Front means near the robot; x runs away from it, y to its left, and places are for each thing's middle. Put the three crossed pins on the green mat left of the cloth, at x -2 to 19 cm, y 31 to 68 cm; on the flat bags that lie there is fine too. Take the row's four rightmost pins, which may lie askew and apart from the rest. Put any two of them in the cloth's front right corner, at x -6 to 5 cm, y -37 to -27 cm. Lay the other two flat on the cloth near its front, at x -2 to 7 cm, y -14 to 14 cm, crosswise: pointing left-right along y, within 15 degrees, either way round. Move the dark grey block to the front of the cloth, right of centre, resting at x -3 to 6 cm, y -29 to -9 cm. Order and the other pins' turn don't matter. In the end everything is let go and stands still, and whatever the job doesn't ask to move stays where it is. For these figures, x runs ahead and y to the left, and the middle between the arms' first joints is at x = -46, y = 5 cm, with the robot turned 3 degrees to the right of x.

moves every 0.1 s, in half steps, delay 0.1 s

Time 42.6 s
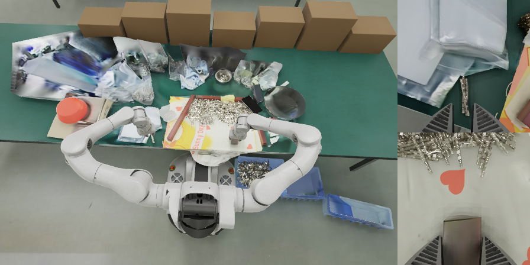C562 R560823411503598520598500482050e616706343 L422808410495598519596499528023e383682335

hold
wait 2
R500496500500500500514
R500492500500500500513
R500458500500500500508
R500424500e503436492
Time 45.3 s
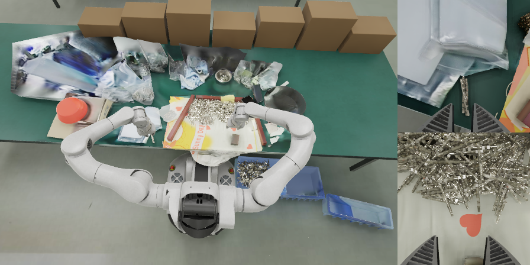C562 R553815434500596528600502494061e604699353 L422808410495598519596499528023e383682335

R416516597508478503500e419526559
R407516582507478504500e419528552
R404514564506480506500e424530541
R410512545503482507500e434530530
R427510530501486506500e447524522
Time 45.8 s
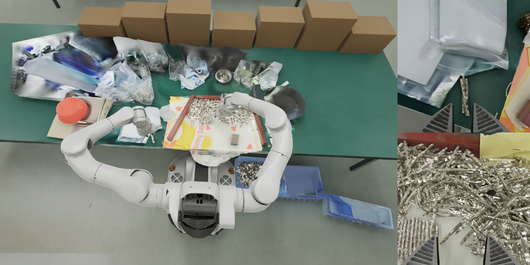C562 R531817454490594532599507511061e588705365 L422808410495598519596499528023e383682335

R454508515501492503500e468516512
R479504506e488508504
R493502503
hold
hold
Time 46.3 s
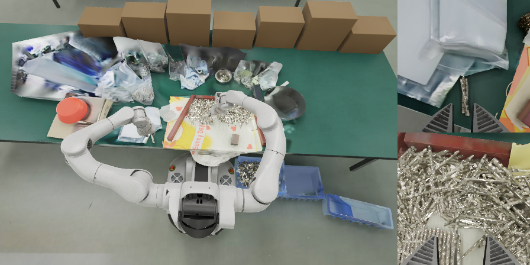C562 R526818456488594532599508515061e581707367 L422808410495598519596499528023e383682335

hold
R497502501502500501495
R500504500500500500495
R501504503500500500492
R501504503500500500492
R500506500500500500492
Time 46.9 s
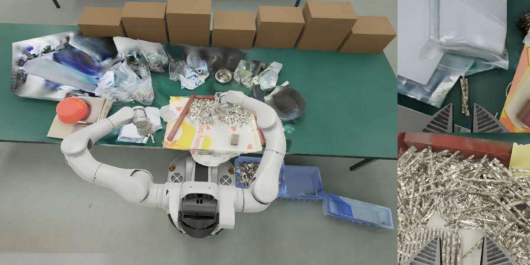C562 R525819456487594532599508515049e581708367 L422808410495598519596499528023e383682335

R499506502500500500492
R499504502500500500492
R502504501501500498492
R502506501501500498492
R501506503502500501492
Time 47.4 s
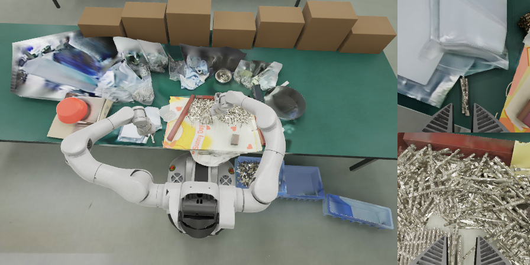C562 R525820456488594532599508515032e581709367 L422808410495598519596499528023e383682335

R502506504502500501494
R503506502
R503506502
R503506502
R503506502
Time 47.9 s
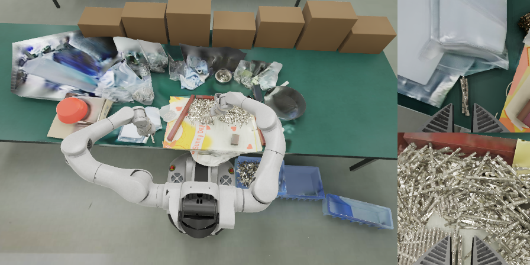C562 R525821456487594532598509515026e581709367 L422808410495598519596499528023e383682335

R504508505
R504508505
R505508503
R503506502
R505506503
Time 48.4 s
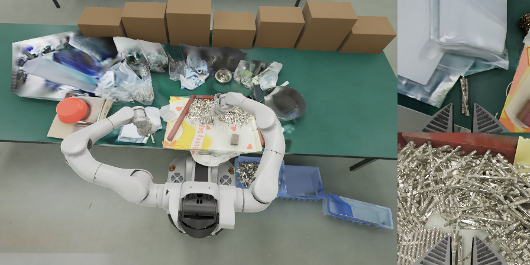C562 R525822456487594532598509515026e581710367 L422808410495598519596499528023e383682335

R505506503
R505508503
R505508503
R505508503
R505508503
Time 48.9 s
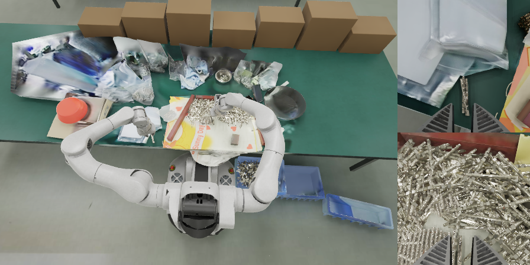C562 R525823456487594532598509515026e581711367 L422808410495598519596499528023e383682335

R505508503
R505508503
R505506503
R505506503
R505506503
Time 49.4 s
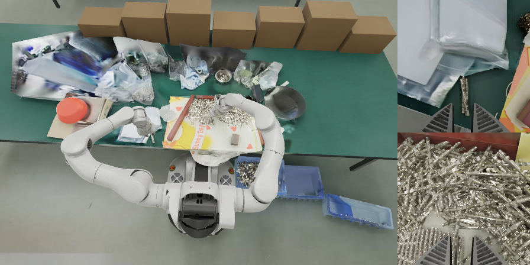C562 R525824456487594532598509515026e580711367 L422808410495598519596499528023e383682335

R505506503
R505506503
R505506503
R505506503
R505506503
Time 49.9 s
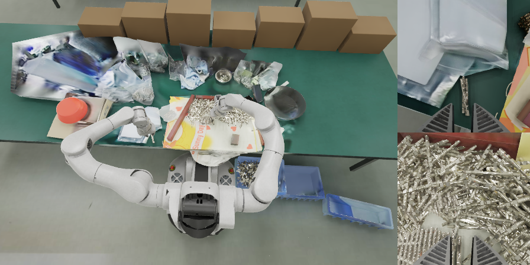C562 R525825456487594532598509515026e580712367 L422808410495598519596499528023e383682335

R505506503
R505506503
R505506503
R505506503
R500500500
hold
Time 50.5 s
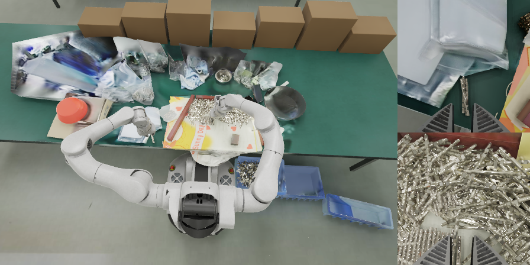C562 R525826456487594532598509515026e580712367 L422808410495598519596499528023e383682335

R500498500
R503498499
R504496501
R504496501
R504498501
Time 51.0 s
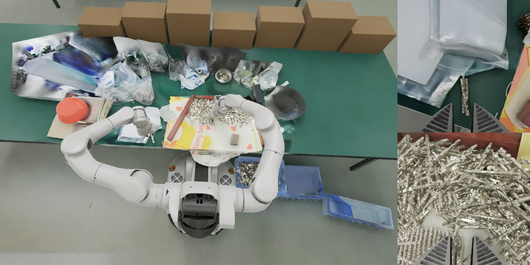C562 R525825456487594533598508516026e580712367 L422808410495598519596499528023e383682335

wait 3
R503496502
R502494504
R504496505
R504498508
R502502501
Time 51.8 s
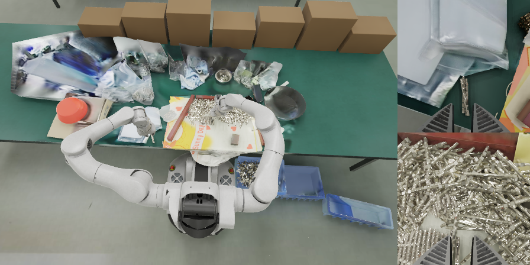C562 R526824457487593533599508515026e581711367 L422808410495598519596499528023e383682335

R500508493
R501510488
R504508491
R506508492
R506506494
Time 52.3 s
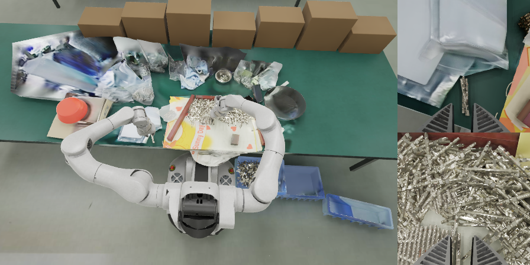C562 R525826455487594532598509515026e582711367 L422808410495598519596499528023e383682335

R510506492
R509506489
R513506487
R516506487
R518506488
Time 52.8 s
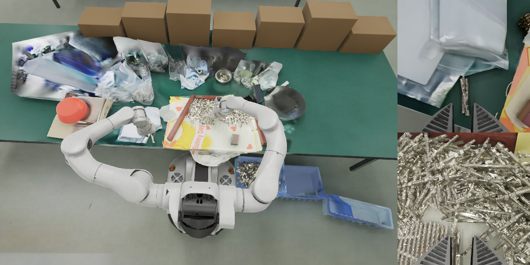C562 R526826453486593533598510515026e584711366 L422808410495598519596499528023e383682335

R519506489
R521506487
R521506487
R522506488
R522506488
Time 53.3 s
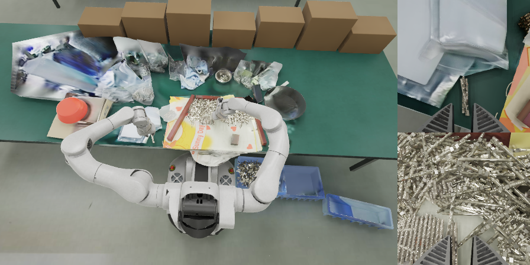C562 R528826451486593533598510515026e587710365 L422808410495598519596499528023e383682335

R518500491
R514494493
R504492501496498495500
R493492507496496492500
R483492511497496491500
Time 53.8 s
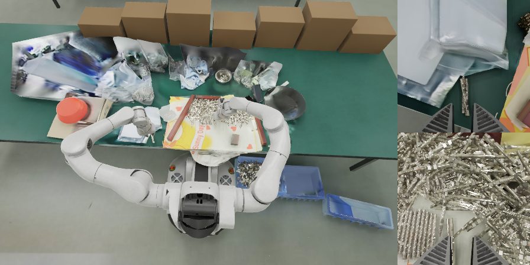C562 R531824451489594531599506516026e586709365 L422808410495598519596499528023e383682335

R478496507497498491500
R481498507496500492500
R481500507496502492500
R486502507
R487504506
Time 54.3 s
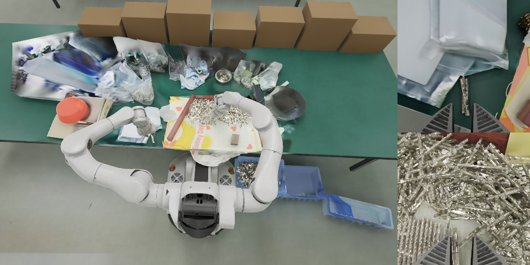C562 R528823454496596529599500515026e577710368 L422808410495598519596499528023e383682335

R489506505
R489504502
R492506497
R493508496
R494508494
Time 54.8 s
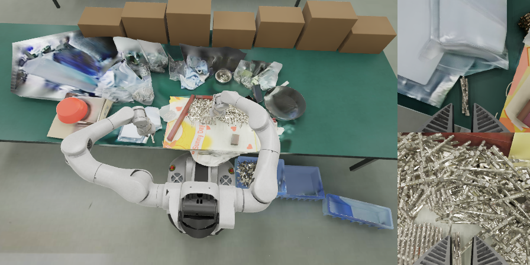C562 R527824455496596529599500514026e574711369 L422808410495598519596499528023e383682335

R494508494
R498506496
R501506498
R502506497
R501504498
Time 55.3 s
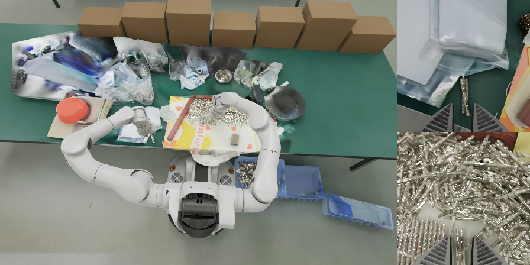C562 R526826453495596528599500515026e575711369 L422808410495598519596499528023e383682335

R503504499
R504502498
R502504497
R504502498
R504500501
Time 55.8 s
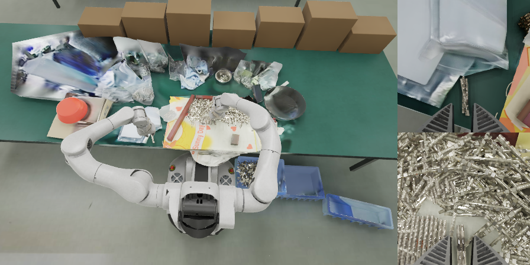C562 R526826452495596528599501515026e576711369 L422808410495598519596499528023e383682335

R504500501
R504502498
R504502498
R505502496
R505502496
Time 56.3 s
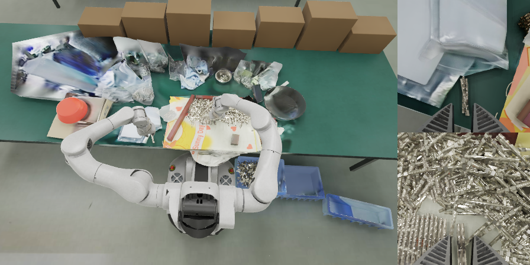C562 R526826451495596529599501515026e577711368 L422808410495598519596499528023e383682335

R504502498
R504502501
R504502501
R504502501
R504502501
R504502501
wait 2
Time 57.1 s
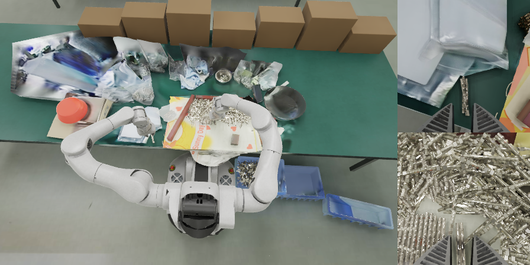C562 R527826451496596529599500515026e577711368 L422808410495598519596499528023e383682335

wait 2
R501502498500498500495
R501502498500498500495
R497502498499500502492
R497500498499500502492
R497498498499500502492
R497498498499500502494
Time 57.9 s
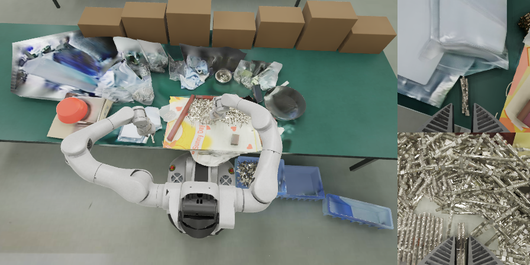C562 R527827451496596529599500516011e577711368 L422808410495598519596499528023e383682335

R497498498500500500495
R496498499500502500495
R496498499500502500495
R496498499499500502495
R496488499501500503506
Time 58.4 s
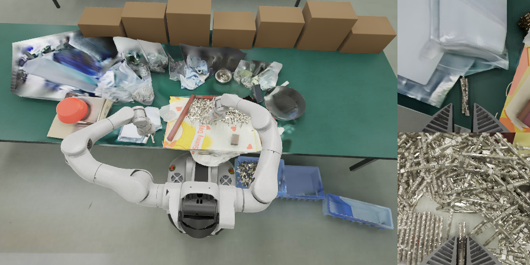C562 R527826451496596528599499516009e578710368 L422808410495598519596499528023e383682335

R496480499
R498454496
R497436491
R493426488
R492424490
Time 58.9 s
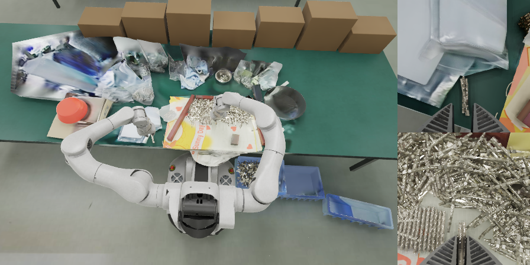C562 R528817448496596528599499516009e581705368 L422808410495598519596499528023e383682335

R493450496
R493476500
R493492500
R492492502
R492492502
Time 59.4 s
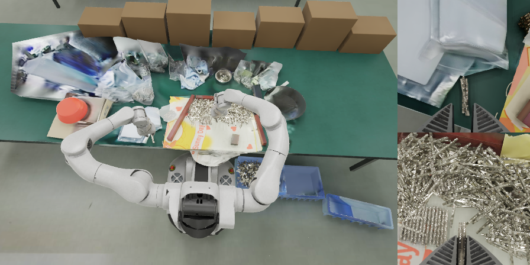C562 R528812447496596528599499516009e585700366 L422808410495598519596499528023e383682335

R492494502
R492494502
R492492502
R490492501
R490494501
R492494502
R492492502
R492492502
R492494502
R492494502
R492492502
R490494501
R490494501
R492492502
R492494502
R490494501
R490494501
R492494502
R492494502
R490494501
R504494501e504498498
R542496499501502498500e524496490
R593500495502506494500e551494478
R635506485500508493500e575492464
R660508473500508493500e592494449
R669512452499508494500e602498431
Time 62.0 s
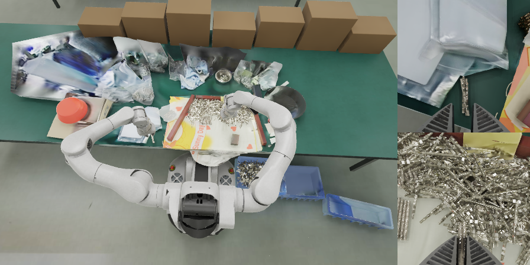C562 R549814445502596529599494513009e594700360 L422808410495598519596499528023e383682335

R664516432499510497500e606502414
R645520416499510502500e603510400
R613522410501508506500e591518393
R583526404500506507500e577526388
R550522411502506511500e561532391
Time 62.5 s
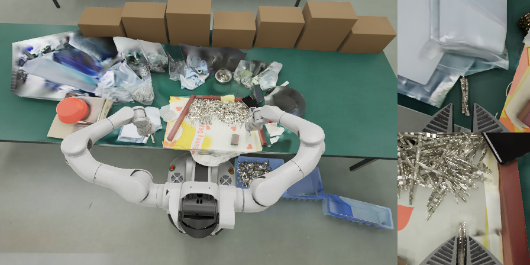C562 R589821422506596527599492507009e619703337 L422808410495598519596499528023e383682335

R527522420501504513500e546534399
R505514436503504514500e531532415
R496510452503504509500e520524434
R492502476503502507500e511514459
R495496497e504506483
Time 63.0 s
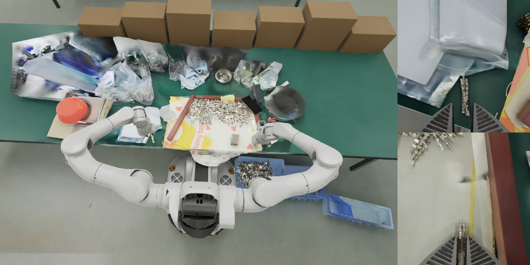C562 R593826407500596528600499505009e627709319 L422808410495598519596499528023e383682335

R495496504
R495494504
R495494504
R495496504
R495496504
R495496504
R495496504
R495496504
R495496504
R497496505
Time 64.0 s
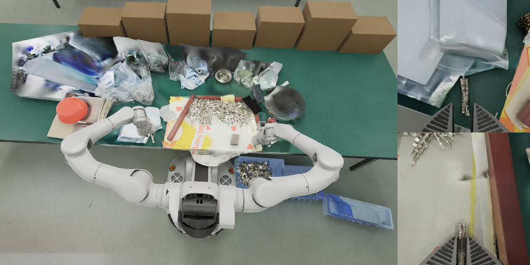C562 R592826406499596528600499505009e628710317 L422808410495598519596499528023e383682335

R498496503
R498496503
R498496503
R499496504
R499498504
hold
hold
R499498504
R499498504
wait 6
R498496499500500500518
R499492497500500500518
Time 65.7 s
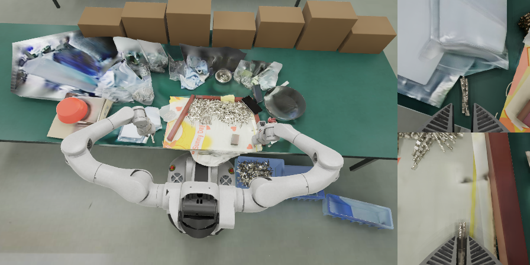C562 R592825407499596529600500505012e628710317 L422808410495598519596499528023e383682335

R501468498500500500511
R501446498
R502434501
R500434500e502470489
R500458500e502474494
